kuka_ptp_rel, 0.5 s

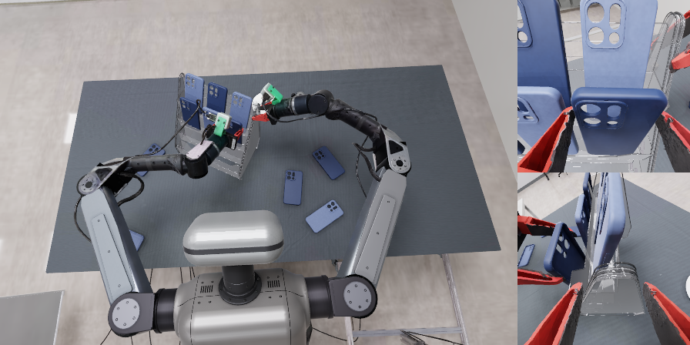R joints 42 146 -96 31 -40 -16, 585 -73 288, 24 80 -55, 83 -46 -31, 51. L joints -36 152 -60 64 66 -77, 545 21 277, 76 -44 -48, -50 -87 1, 71. Camera 79 -44 1141, 32 -2 -95, -8 -100 -1

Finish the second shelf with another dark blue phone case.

R: GRIP(37.5)
L: PTP_REL {A1 0.66, A2 0.10, A3 -0.53, A4 0.25, A5 -0.36, A6 0.17}
L: GRIP(57.7)
